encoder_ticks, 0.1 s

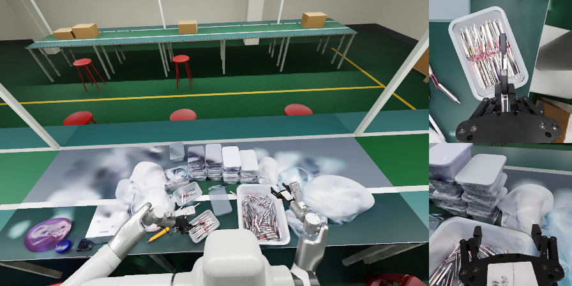R joints -6 13 30 -126 4 49 45, 461 -312 225, 92 28 -27, 29 -96 -1, 70. L joints -118 89 126 -128 -47 38 -51, 288 194 149, 10 -54 -84, -96 -26 5, 10. Camera -68 36 1161, 69 1 -72, -2 -100 -3
1985,2195,2394,614,2094,2607,2561,70,702,3056,3483,591,1512,2482,1462,10

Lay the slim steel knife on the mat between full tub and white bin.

1985,2195,2394,614,2094,2607,2561,70,693,3118,3474,566,1527,2514,1473,0
